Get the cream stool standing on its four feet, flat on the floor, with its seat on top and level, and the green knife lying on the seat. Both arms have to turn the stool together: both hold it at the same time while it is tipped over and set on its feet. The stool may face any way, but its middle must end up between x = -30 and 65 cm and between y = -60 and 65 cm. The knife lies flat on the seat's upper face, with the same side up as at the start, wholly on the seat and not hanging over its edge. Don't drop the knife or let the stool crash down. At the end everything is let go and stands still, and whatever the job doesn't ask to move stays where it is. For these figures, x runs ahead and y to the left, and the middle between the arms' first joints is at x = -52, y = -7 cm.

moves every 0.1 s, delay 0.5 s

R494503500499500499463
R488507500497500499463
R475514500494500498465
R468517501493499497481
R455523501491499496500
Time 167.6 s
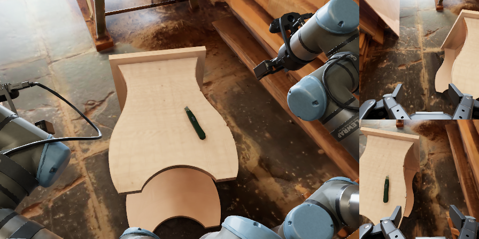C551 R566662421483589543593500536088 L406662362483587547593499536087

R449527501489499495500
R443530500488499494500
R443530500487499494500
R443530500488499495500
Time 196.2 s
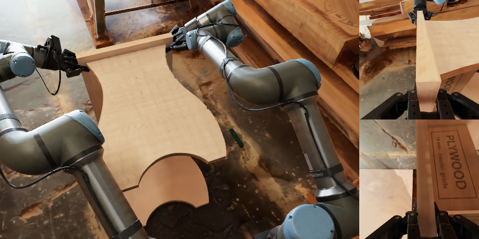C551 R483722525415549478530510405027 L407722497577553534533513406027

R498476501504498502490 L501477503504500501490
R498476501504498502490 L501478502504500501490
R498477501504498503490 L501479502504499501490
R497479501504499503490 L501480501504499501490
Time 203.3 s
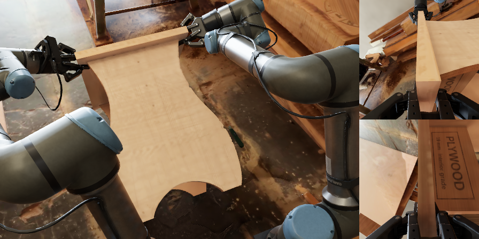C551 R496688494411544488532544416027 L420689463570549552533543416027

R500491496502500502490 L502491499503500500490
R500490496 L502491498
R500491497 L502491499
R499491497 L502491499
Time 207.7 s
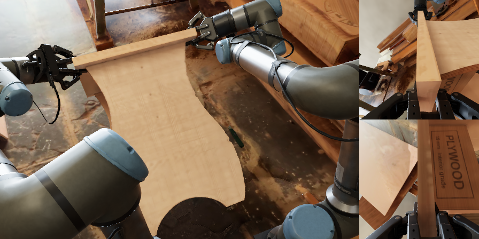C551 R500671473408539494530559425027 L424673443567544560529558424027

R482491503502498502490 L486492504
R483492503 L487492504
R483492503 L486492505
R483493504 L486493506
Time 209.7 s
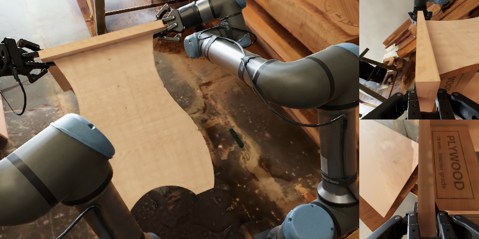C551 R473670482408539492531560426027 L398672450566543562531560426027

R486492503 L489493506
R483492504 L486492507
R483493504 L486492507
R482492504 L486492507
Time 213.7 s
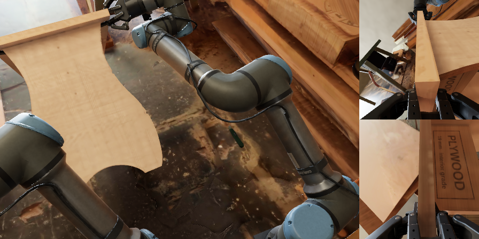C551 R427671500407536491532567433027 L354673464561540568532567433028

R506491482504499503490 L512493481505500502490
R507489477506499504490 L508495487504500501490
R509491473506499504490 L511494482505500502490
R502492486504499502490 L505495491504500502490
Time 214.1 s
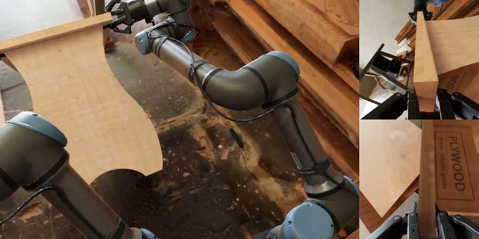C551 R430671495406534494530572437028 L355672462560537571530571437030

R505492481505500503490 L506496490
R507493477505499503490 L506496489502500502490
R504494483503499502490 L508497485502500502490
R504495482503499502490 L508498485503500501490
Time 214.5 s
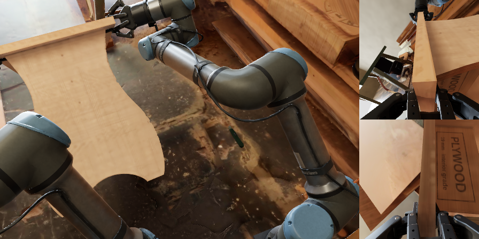C551 R432671491406532494529574439029 L359671455559535573529575440031

R505495482503500502490 L508498486503500501490
R506496482503500502490 L508499485
R505497484503499501490 L508500486502500501490
R505497484503499501490 L508500486
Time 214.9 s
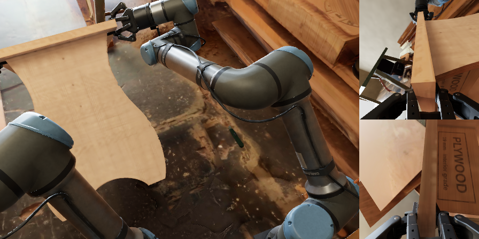C551 R435670486405531495528576442030 L361671451559534573528577442032

R505497484 L508500486502500501490
R506497483502500501490 L508501486
R506498483 L508501485502500501490
R506498484502500502490 L508501485
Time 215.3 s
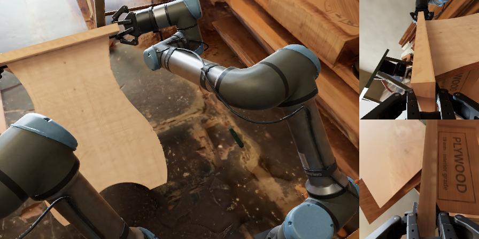C551 R437670480404529496526579444030 L364670445558533575527579445032

R506498484 L508501485502500501490
R503498489502500501490 L505501490
R504499489 L506502490
R504499488502499501490 L506502489501501501490
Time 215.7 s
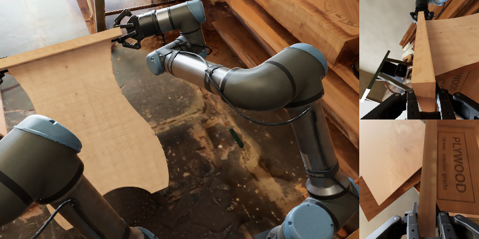C551 R440669475404529497526580446030 L366670440558531575526580446032

R506499485 L508502485
R505499486502500501490 L507502486
R505499487 L506503488500500500490
R504499489502500501490 L506502489
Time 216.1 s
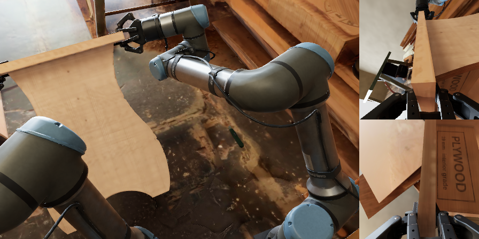C551 R442669471404528497525581447029 L368670436557530576526582448032

R503499490 L505502490501500501490
R503499491 L505503491
R503500491 L505503492
R503500492 L504503493
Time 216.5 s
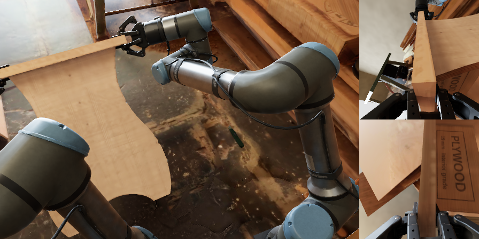C551 R444669466404527498524582448029 L370670432557530576525582449031

R502500492501500501490 L504503493
R502500493 L504503494
R501500494 L503503494
R501500495 L503503495501500500490
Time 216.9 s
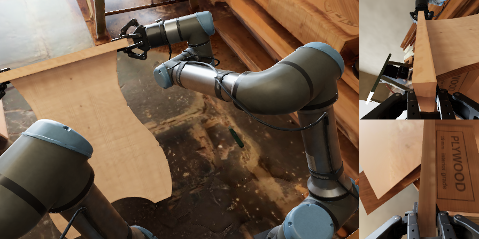C551 R446669463404526498524583449028 L372670428557530577524583450031

R501500495 L503503495
R500500496 L502503497
R500500497 L502503497
R500500497 L502503497
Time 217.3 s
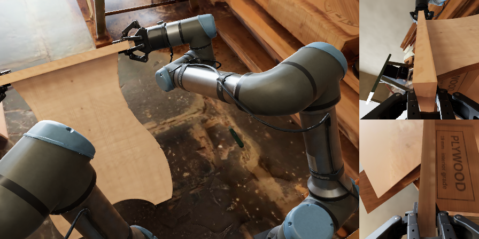C551 R447669460403526498523583450028 L373670426557529577524583450030

R501500496 L503503496
R500500496 L503503496
R500500496 L503503497
R500500497 L502503497
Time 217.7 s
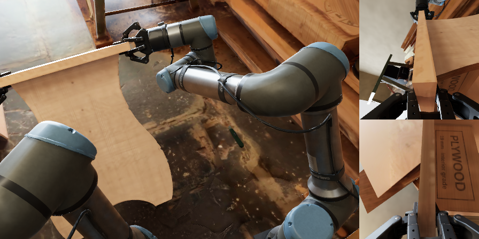C551 R447669459403526498523583450028 L373670425557529577524584451031

R500500496 L502503497
R500500496 L503503497
R500500496 L503503496
R500500496 L503503497
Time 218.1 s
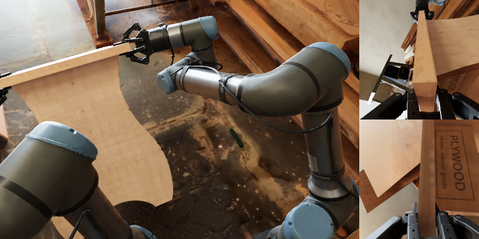C551 R448669458403526498523583450028 L374670424557529577524584451030

R500500497 L502503497
R500499497 L502503497
R500499497 L502502497
R500499497 L502502497
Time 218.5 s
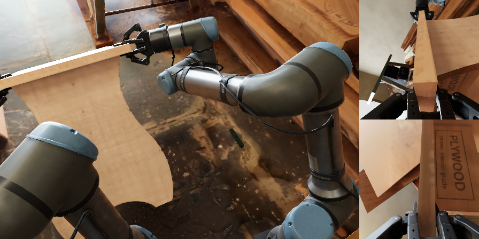C551 R448669458403526498523584450028 L374670423557529577524584451030

R500499498 L502502498
L501502499
L501502499
L501502499
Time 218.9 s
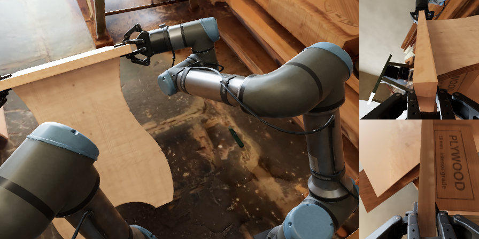C551 R449670457403526498523583450028 L375670423557529577524584451030

L501502499
L501502499
L501502499
L501502499
L501502499
L501502499
L501502499
L501502499
R502500494 L504502494
R506501489502500500490 L507502489
R505501490 L507502490
R505501490 L506502490500501501490
R504501489 L506501489
R506501485501501501490 L508502485
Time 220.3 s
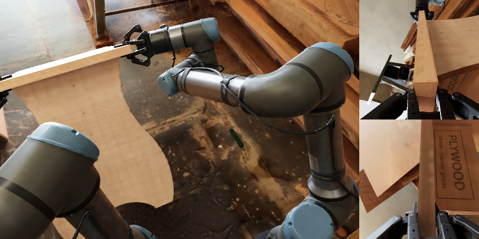C551 R449670456403526498523583450027 L375670422557529577524584451029

R506501487 L507501486501501500490
R506501486502500501490 L507501486
R506502486 L507501486
R506502485502500500490 L507501485501500501490
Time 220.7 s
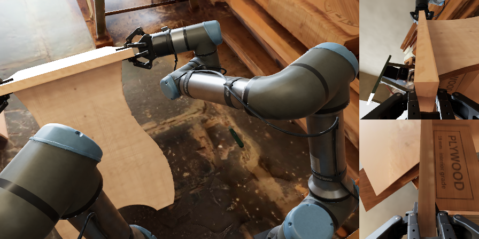C551 R451670452403526498523584452027 L377671418557529577523584451028

R506502485502501501490 L507500485
R507502485 L507500484502500501490
R504501490 L505499490
R504501490501500500490 L505499490
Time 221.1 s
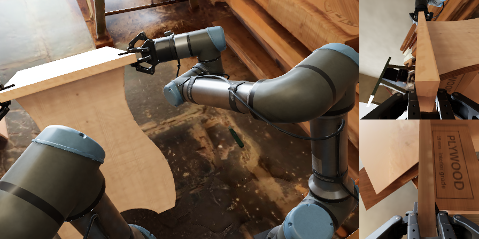C551 R454671447403525499522585453027 L380671413558528576523584451027

R504501489 L505500489501500501490
R507502485502500501490 L507501485502500501490
R506502485502500501490 L507501485
R506502485503500501490 L507501485502500501490
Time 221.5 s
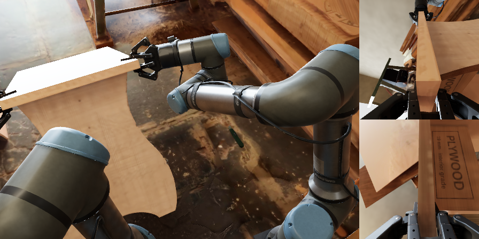C551 R456671442403524500521586454027 L382672407558528577522586453027

R504501491 L505500491
R504501491 L505500491502500501490
R505502489502500501490 L506500489502500501490
R507503485 L508501485503500502490
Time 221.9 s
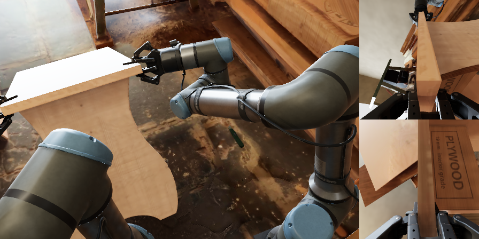C551 R458672437403524501521587456027 L384673403558527577521586454027

R506503485503500502490 L507502485503500502490
R506503486503500502490 L507501486503500502490
R504502490 L505500491
R504502491 L505501491
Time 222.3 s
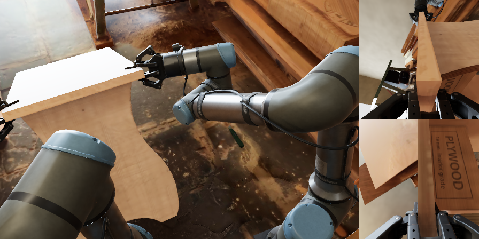C551 R460673434403523501521588458027 L386674399557526578520588456027

R504503489502500500490 L505501489502499501490
R506504485502500501490 L507502485
R506504485503500501490 L507502485503500501490
R506504486 L507502486
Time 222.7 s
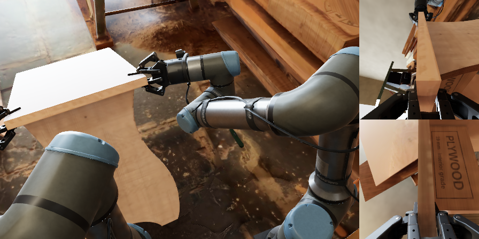C551 R462674429402521502519590461027 L388675394557524578518589459027

R504503491 L505501491
R504503491502500501490 L505501491502500501490
R504504489 L506502489
R506505485503500502490 L508503485503500501490
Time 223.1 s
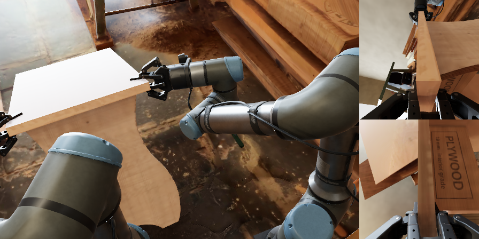C551 R464675424402520503518591462027 L390676390557523579518590461027

R506506486 L508503485502500501490
R506506486502500501490 L507503486502500501490
R504504491 L505502491
R504504491502500501490 L505502491502500501490
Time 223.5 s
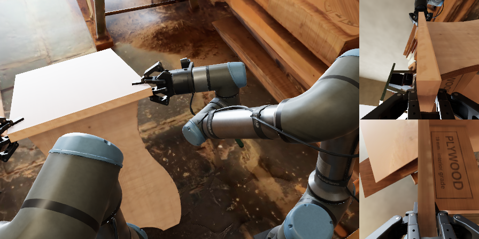C551 R466676420402519503517592465027 L392677386557522579517591463027

R505505490 L506503489
R506506486503500501490 L507504485503500501490
R506507486 L507504486
R506507486503500501490 L507504486503500501490
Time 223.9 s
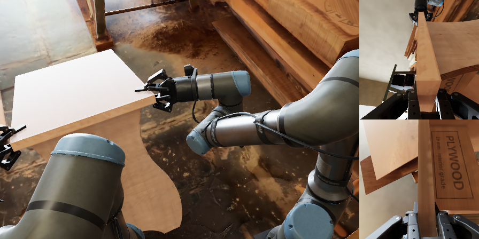C551 R468678415402518504516593467027 L394679381556521580516592465027

R504505491 L505502491
R504505492 L506503491
R504506491501500501490 L506503490501500501490
R506508487502500501490 L508505486502500501490
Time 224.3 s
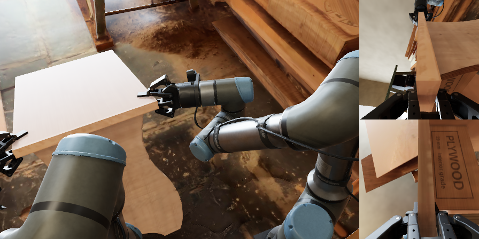C551 R470679411401517504515594470027 L396680377556519580514594468027

R506508486 L507505485503500501490
R506508487502501500490 L507505486
R504506491 L505503491
R504506492502500501490 L505503491501500500490
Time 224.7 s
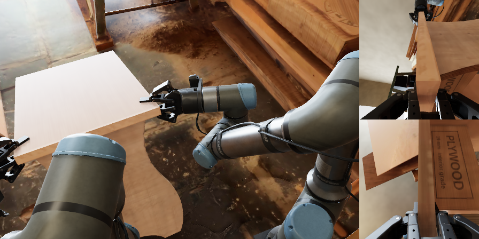C551 R472681407401515504513595472027 L398682373556518581513594470027

R504507491 L506504489502500501490
R505508487503500501490 L508505486503500501490
R505508487 L508505486
R506509487503500500490 L508505486502500500490
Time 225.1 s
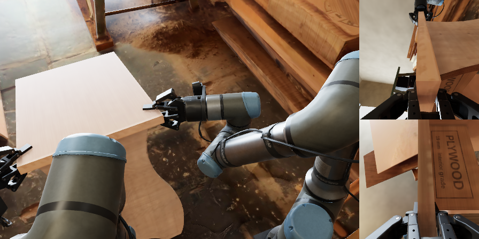C551 R474683402401514505512596474027 L400684369556517581512595472027

R504507492 L506503491
R504507492502500501490 L506503491502500500490
R504507491 L506504490502500501490
R506510487502500501490 L508506486503500501490
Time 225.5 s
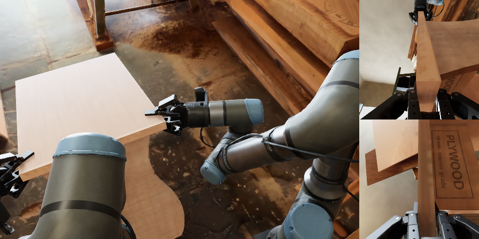C551 R476685398401512505511597477027 L402686364555515582511596475027

R505509488 L507506487
R505509490502500500490 L506505489502500500490
R505509490502501500490 L506505489502500500490
R505510489 L507505488503500501490
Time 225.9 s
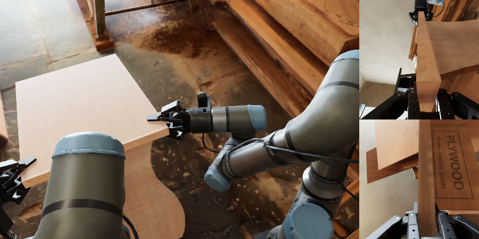C551 R478687394401511505510597479027 L404687361555514582510597477027

R505510488502500501490 L507506487
R504509490 L507505489
R503509491502500501490 L506504490502500500490
R503509492 L506504491
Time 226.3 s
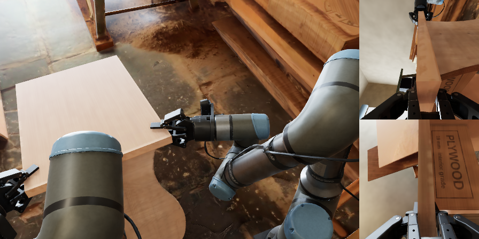C551 R480689390401510505509598482027 L406690356555513583509597479027

R503509492 L506504492
R503508494501500499490 L506503493501501499490
R502507496 L505502495
R501507497 L504502495502501500490
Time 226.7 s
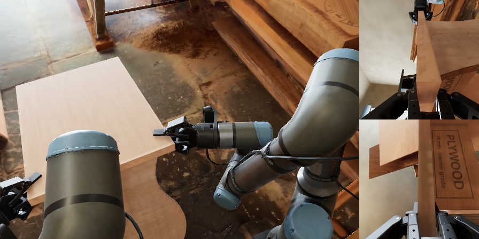C551 R482691386400508505507598484027 L408692352554512583508598481027

R501507497501501500490 L504502495
R501508496 L504503495
R502508498 L503503496
R501508499500500499490 L503503497501500500490
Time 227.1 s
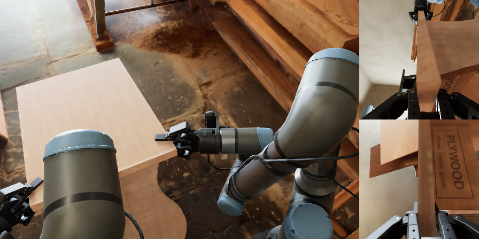C551 R483693383400508506507599486027 L409694350555510583507598483027

R501508499501500500490 L503503497
R501508499 L503503498502500500490
R500506500 L502501499
R500506501 L502501499
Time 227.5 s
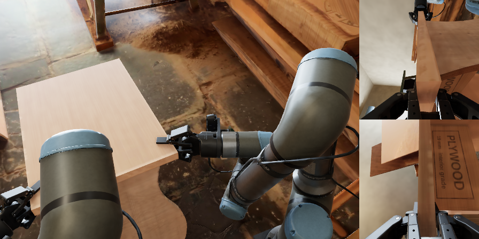C551 R484694382400506506506599487027 L410695348555510583506599484027

R499507501 L502501499
R500508501501500499490 L502502499501500499490
R499506501
R499506501 L502501499
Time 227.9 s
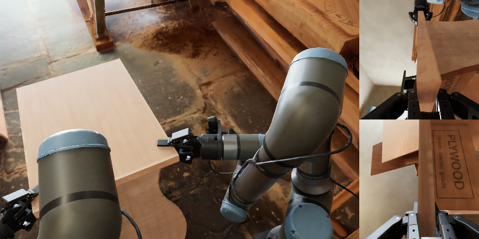C551 R484696381400506506505599488027 L410696347555509583505599486027

R499506502 L501501500501500500490
R499507502 L501502500
R500507502
R499506502500501500490 L501501500501500499490
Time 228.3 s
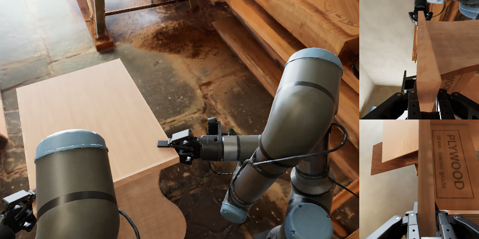C551 R484697381400505505505599490027 L410697347554509583505599486027

R499506502 L502501500
R498507503 L502502501
R499507502501501499490 L502502501501501499490
R499506502 L502501501
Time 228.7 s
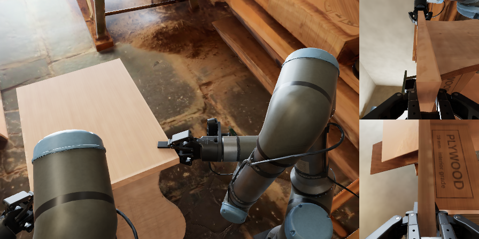C551 R484698381400505505505599490027 L410698347554508584504599487027

R499505502 L502500500
R499505502 L502500500501500500490
R499505502
R499505502
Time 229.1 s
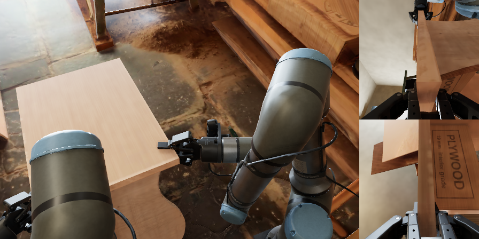C551 R484699381400504506504599491027 L410699347554508584504599488027

R499504502 L501499500
R499504502
R499504502
R499504502 L502499500
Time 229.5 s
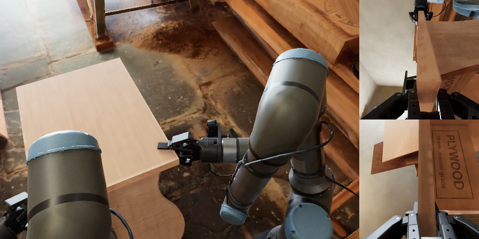C551 R484699381400504506504600491027 L410700347554507584504599489027

R499504502 L502499500
R499504502 L502499500
R499503502 L501499500
R499503502 L501498500
R499504502 L502498500
R499503502 L502498500
R500503502 L502498500
R499503502 L502498500
R499503502 L502498500
R499504502 L502500500
R499504502 L502501500
R499505503501500500490 L501503501502501499490
R499506503 L501504501
R499507503 L501504501503501499490
R500507503501501500490 L501504501
R499507503 L502505502503500499490
R499507504 L502505502
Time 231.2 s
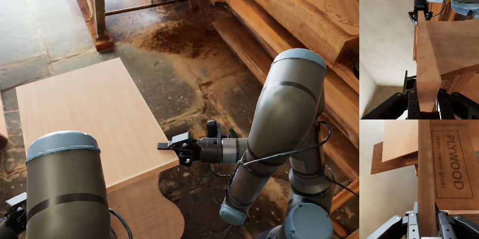C551 R484700381400505506504600491027 L410700347554507584504599489027

R498507503501501500490 L502505502502500500490
R499507502 L502505502502501500490
R499507502502501501490 L502505502
R499507502 L502505501502501500490
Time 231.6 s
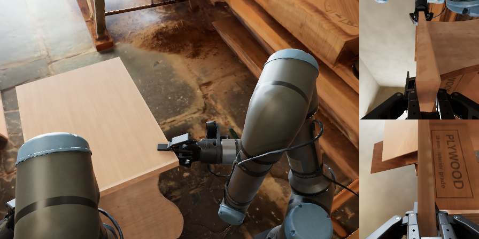C551 R484702382400504506504600493027 L410703348555504584504600492027

R499507503 L501505501
R499507503501500500490 L501505501502500500490
R499507503 L501505502
R499507503502501500490 L501505502502500500490
